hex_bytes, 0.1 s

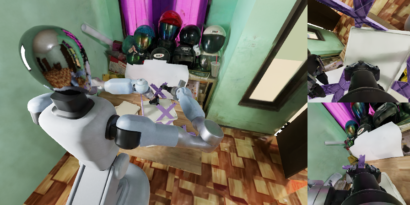R 75 644 936, -43 38 82, 79 60 14, 31. L 51 775 842, 45 86 24, -76 51 -40, 0. Camera 1134, 0 66 75, 100 0 0

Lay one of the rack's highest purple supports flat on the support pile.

80D7F57F3800800800FFF800800800800800800FFF
